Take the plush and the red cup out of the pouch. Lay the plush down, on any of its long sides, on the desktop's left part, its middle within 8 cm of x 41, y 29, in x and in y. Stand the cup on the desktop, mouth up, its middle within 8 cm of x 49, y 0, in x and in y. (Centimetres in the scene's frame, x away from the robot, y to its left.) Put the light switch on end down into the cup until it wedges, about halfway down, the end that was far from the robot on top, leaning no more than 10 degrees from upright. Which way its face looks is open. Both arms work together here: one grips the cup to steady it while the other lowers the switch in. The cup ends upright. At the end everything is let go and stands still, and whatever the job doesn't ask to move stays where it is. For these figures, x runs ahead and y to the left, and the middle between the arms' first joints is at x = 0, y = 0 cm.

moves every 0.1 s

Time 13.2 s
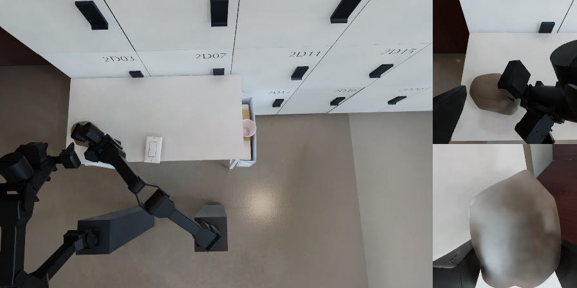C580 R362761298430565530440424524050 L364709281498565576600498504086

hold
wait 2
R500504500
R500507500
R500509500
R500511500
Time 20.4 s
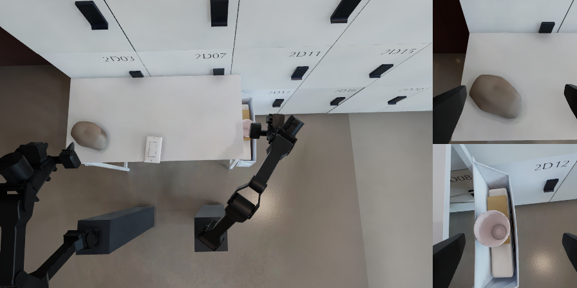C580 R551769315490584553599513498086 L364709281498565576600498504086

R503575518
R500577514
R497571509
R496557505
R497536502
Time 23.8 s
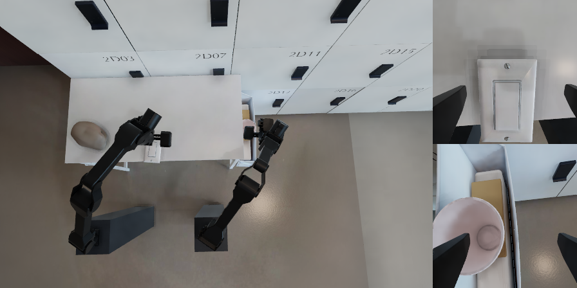C580 R548807320490584553599513498075 L428761295499599512600501496086

R496513505500500500488 L496513504494501500500
R495513505500500500488 L497514503495501500500
R496513505500500500488 L498513503495501500500
R496513504499500500488 L498513503497500500500
R497512503500500500496 L500512501
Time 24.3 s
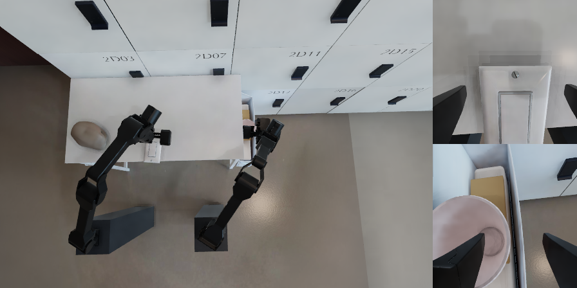C580 R546814322490584553599513498049 L427768296499600504600501495086

R497512503500500500493 L499513501
R496513501 L500512501
R495512501 L500513501
R496511502 L500513500
R498508500 L500507500
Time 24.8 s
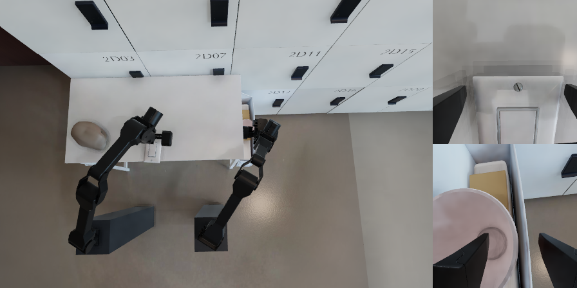C580 R544819323490584553599513498044 L427773297499600504600501495086

R499503500 L500503500
R500501499500500500494 L500500500499500500494
R500500500500500500494 L500500500499500500494
R500500500500500500488 L501500500500500500488
R500500500500500500488 L500501500500500500488
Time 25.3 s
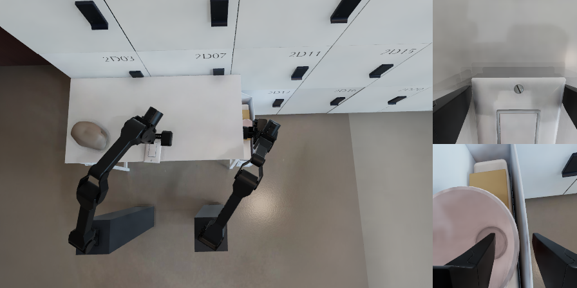C580 R544820323490584553599513498026 L427774297499600503600501495073

R500500500500500500488 L501500500500500500494
R500500500500500500489 L500499500500500500488
R500500500500500500488 L500500500500500500494
R500499500500500500495 L500500500500500500494
R499500500500500500495 L500500500500500500488
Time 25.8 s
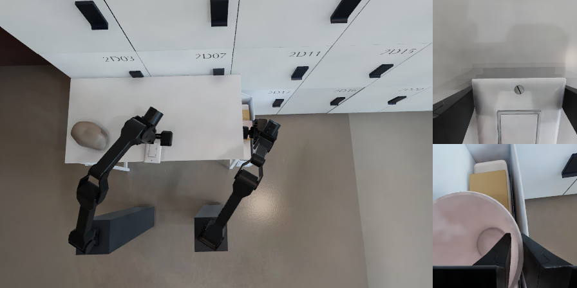C580 R544820323490584553599513498006 L427774297499600503600501495068

R500500500500500500495 L500500500500500500494
R500500500500500500495 L500500500500500500494
R500500500500500500495 L500500500500500500494
R502495500500500500504 L500494499500500500504
R503489499 L499489498
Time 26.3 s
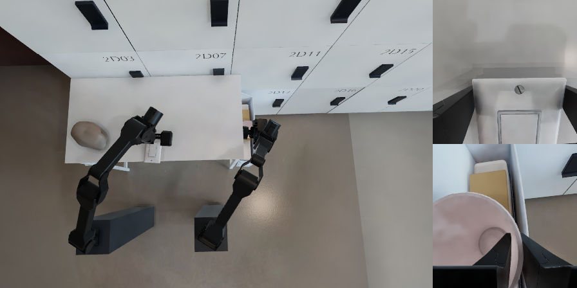C580 R545819323490584553599513498006 L426773296499600503600501495067

R504486500 L498488498
R505486498 L498487498
R505486498 L498486498
R505488497 L499487497
R505488496 L498488498
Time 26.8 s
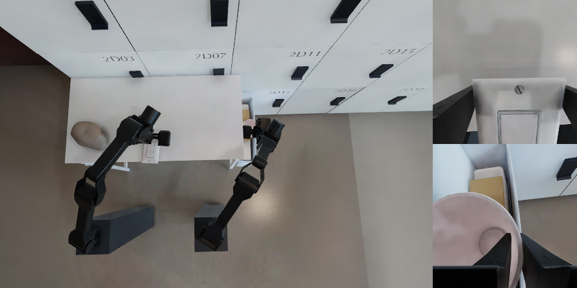C580 R547812322490584553599513497006 L426767295499600503600501495067

R505488495 L498487498
R505488495 L498487498
R502494497 L499493499
R501498499 L500498500
hold
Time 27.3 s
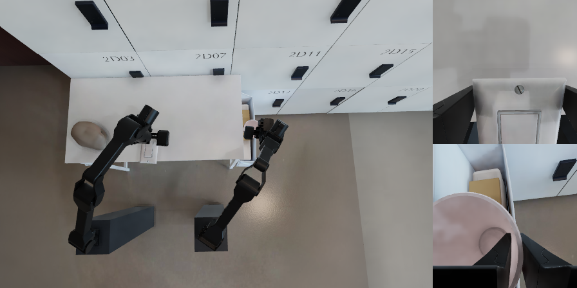C580 R549809321490584553599513497006 L426763295499600503600501495067

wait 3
R501492501
R504472503500501499500
R506445503501501499500
R507421502503502499500
R504408495503502499500
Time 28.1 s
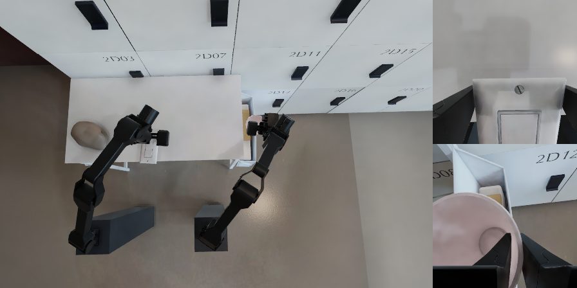C580 R551790322491584554599512497006 L426763295499600503600501495067

R499403487502502499500
R494406481502502499500
R490417478
R490436478501501499500
R493461484
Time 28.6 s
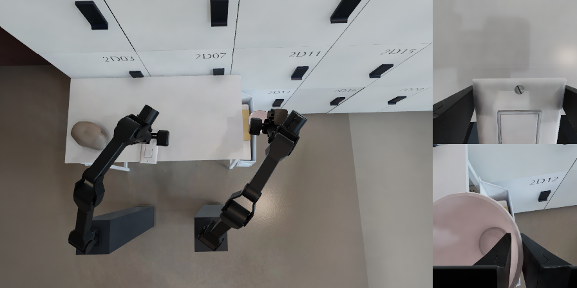C580 R549746314494582557599511494006 L426763295499600503600501495067

R497485493
R499499499
hold
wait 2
L499498500500501499500
L496492502502503497500
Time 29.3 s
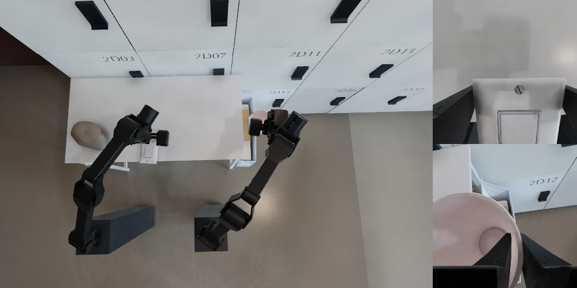C580 R548742312495582557599511494006 L425762295500600503600500494067

L491486504504506494500
L486479505507508491500
L482474504509511490500
L479470502511513490500
L476468499514515489500
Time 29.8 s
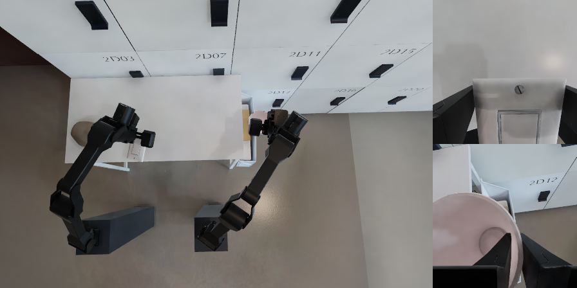C580 R548742312495582557599511494006 L417750297518597516596486476067

L474468496517516490500
L473469493519516491500
L473471489520515493500
L474475487521515495500
L477479485521514497500
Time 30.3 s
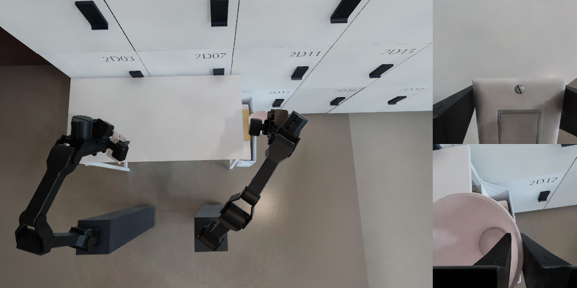C580 R548742312495582557599511494006 L405737293536586537585486450067

L481484485519512499500
L485488486516509500500
L488491490512507500500
L493495493508504500500
L498498497503502500500
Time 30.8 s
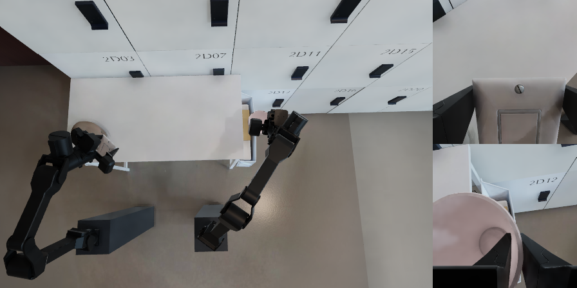C580 R548742312495582557599511494006 L397731287544574551576500435067

hold
hold
hold
hold
R495500503
R481502511499498501500
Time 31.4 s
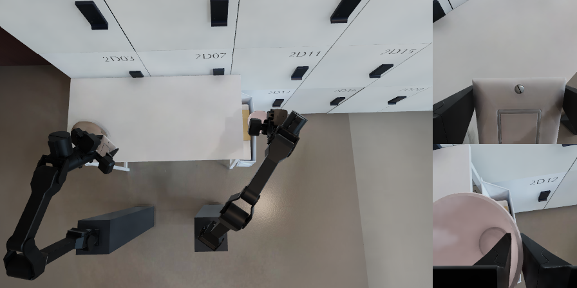C580 R547743313494582557599511495006 L398731287544574551576500435067

R462503522499495501500
R441504531499493501500
R423506535498491501500
R409506535498490501500
R397506530499488501500
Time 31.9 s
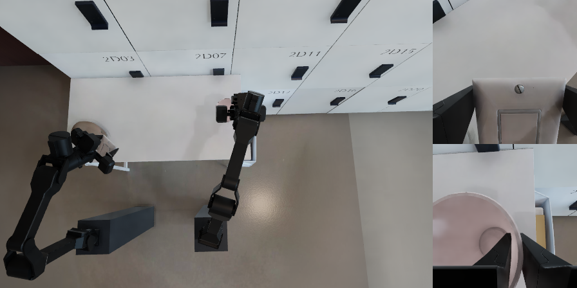C580 R510745328485583553599512509006 L398731287544574551576500435067

R388506522499488500500
R386506513499489500500
R386506502499489501500
R394505493499490501500
R405503487500490501500
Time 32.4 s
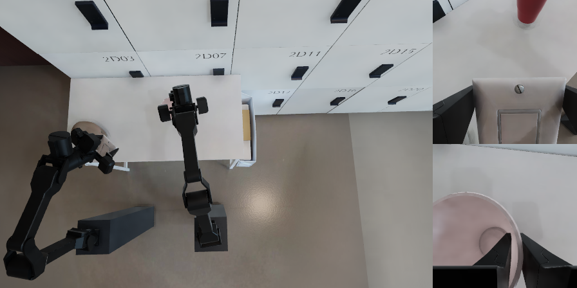C580 R454749329474584547595513528006 L398731287544574551576500435067

R421503485500492500500
R442503486500494500500
R465501490
R487500496
hold
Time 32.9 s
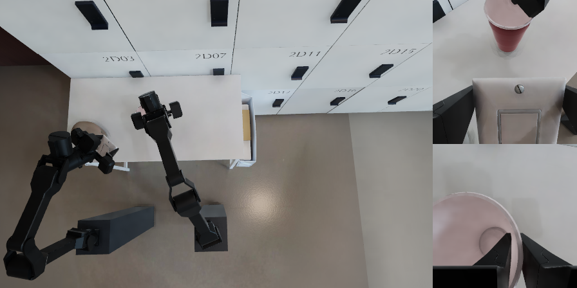C580 R433750323471584545593513535006 L398731287544574551576500435067

R501499501
hold
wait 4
R500503500
R500507500
R499509500
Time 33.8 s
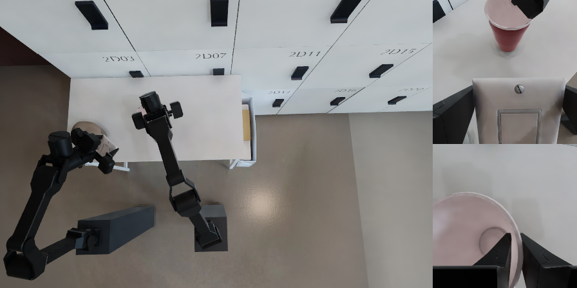C580 R434751323471584546593513535006 L398731287544574551576500435067

R500509500
R500508500
R500509500
R499505499
R501502500
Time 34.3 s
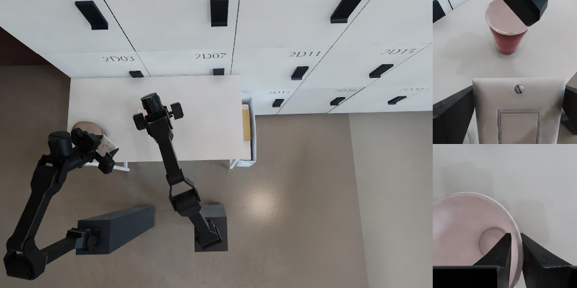C580 R434754324471584546593513535006 L398731287544574551576500435067

R500501499500500500529
R500501499500500500529
R500501500500500500520
hold
hold
